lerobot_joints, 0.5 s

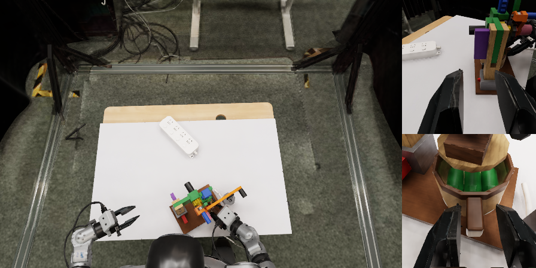R joints 4 -27 24 13 10 -12 25, 212 -93 62, 59 64 -50, 74 -68 0, 32. L joints 23 56 13 -4 -43 -15 -64, 193 184 218, 47 -85 -25, -88 -48 0, 29. Camera 65 -42 1196, 38 0 -92, -3 -100 -1
{"right_j1.pos": 3.5, "right_j2.pos": -27.4, "right_j3.pos": 23.9, "right_j4.pos": 13.5, "right_j5.pos": 9.9, "right_j6.pos": -11.7, "right_j7.pos": 25.3, "right_grip.pos": 40, "left_j1.pos": 23.3, "left_j2.pos": 55.6, "left_j3.pos": 13.5, "left_j4.pos": -4.5, "left_j5.pos": -42.5, "left_j6.pos": -14.6, "left_j7.pos": -64.0, "left_grip.pos": 36}

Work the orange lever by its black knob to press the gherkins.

{"right_j1.pos": 15.9, "right_j2.pos": -39.6, "right_j3.pos": 19.0, "right_j4.pos": -8.9, "right_j5.pos": 12.9, "right_j6.pos": -6.1, "right_j7.pos": 24.0, "right_grip.pos": 42, "left_j1.pos": 23.3, "left_j2.pos": 55.6, "left_j3.pos": 13.5, "left_j4.pos": -4.5, "left_j5.pos": -42.5, "left_j6.pos": -14.6, "left_j7.pos": -64.0, "left_grip.pos": 36}
